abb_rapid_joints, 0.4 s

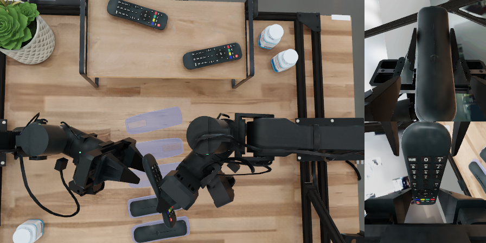R joints -2 93 72 -11 -47 -106, -113 -12 275, -72 60 -35, 17 -33 -93, 43. L joints 3 94 31 80 25 100, -57 33 269, -40 -88 25, 17 -33 -93, 66. Camera -1 3 851, 8 -9 -99, -1 -100 9
T_ROB_R: MoveAbsJ [-1.6,92.6,72.1,-10.6,-47.3,-105.6], vmax, fine, tool0;
T_ROB_R: g_MoveTo 42.5;
T_ROB_L: MoveAbsJ [2.8,94.3,31.2,79.8,25.4,99.9], vmax, fine, tool0;
T_ROB_L: g_MoveTo 65.9;

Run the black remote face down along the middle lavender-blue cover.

T_ROB_R: g_MoveTo 0.0;
T_ROB_L: MoveAbsJ [0.7,96.4,36.2,76.6,23.4,100.6], vmax, fine, tool0;
T_ROB_L: g_MoveTo 60.2;
